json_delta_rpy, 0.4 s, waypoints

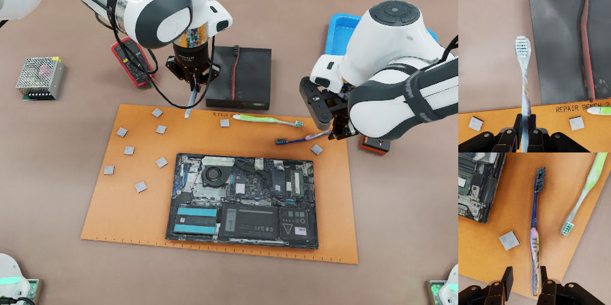R 380 -246 50, 0 -3 -100, 95 31 -1, 37. L 477 102 94, 1 3 -100, -19 -98 -3, 12. Camera -8 8 709, 43 1 -90, 2 -100 0

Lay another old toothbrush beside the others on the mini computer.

{"right": {"position": {"x": 8.1, "y": 13.5, "z": -27.9}, "rotation": {"roll": 1.4, "pitch": -0.3, "yaw": -1.2}}, "left": {"position": {"x": 88.2, "y": -71.6, "z": -28.5}, "rotation": {"roll": -1.4, "pitch": 1.0, "yaw": 5.9}, "grip": 0.00}}
